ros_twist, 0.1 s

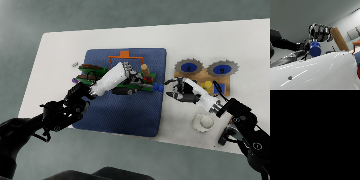R 374 -116 194, -1 91 41, 86 21 -46, 41, tips -36 116 223, -29 171 204, -40 120 159, -60 125 150, -80 130 142. L 370 -36 229, -17 -96 -22, 77 -27 58, 11, tips 36 131 220, 33 159 207, 41 123 159, 61 128 151, 82 135 145. Camera 228 -136 745, 22 23 -95, 14 -97 -20

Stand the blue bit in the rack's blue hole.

right_twist: {linear: {x: 0.006, y: 0.039, z: 0.005}, angular: {x: -0.01, y: 0.00, z: -0.09}}
right_gripper: {position: 0.045}
right_thumb: {thumb_x: 0.000, thumb_y: 0.000, thumb_z: 0.000}
right_index: {index_x: 0.000, index_y: 0.000, index_z: 0.000}
right_middle: {middle_x: 0.000, middle_y: 0.000, middle_z: 0.000}
right_ring: {ring_x: 0.000, ring_y: 0.000, ring_z: 0.000}
right_little: {little_x: 0.000, little_y: 0.000, little_z: 0.000}
left_twist: {linear: {x: 0.000, y: 0.000, z: 0.000}, angular: {x: 0.00, y: 0.00, z: 0.00}}
left_gripper: {position: 0.000}
left_thumb: {thumb_x: 0.000, thumb_y: 0.000, thumb_z: 0.000}
left_index: {index_x: 0.000, index_y: 0.000, index_z: 0.000}
left_middle: {middle_x: 0.000, middle_y: 0.000, middle_z: 0.000}
left_ring: {ring_x: 0.000, ring_y: 0.000, ring_z: 0.000}
left_little: {little_x: 0.000, little_y: 0.000, little_z: 0.000}
